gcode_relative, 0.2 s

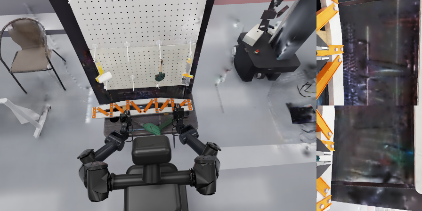R 607 -203 114, 98 -1 -21, -2 -100 -2, 9. L 578 187 112, 97 -3 -26, -3 -100 0, 9. Camera -129 -26 1452, 49 -2 -87, -5 -100 -1

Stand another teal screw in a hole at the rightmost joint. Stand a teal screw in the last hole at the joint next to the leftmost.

T1 G91 G1 X0.1 Y0.4 Z-4.4 A-0.4 B-2.0 C2.2 S0.0
T2 G91 G1 X0.0 Y-0.2 Z-4.1 A0.0 B-2.1 C-1.5 S0.0
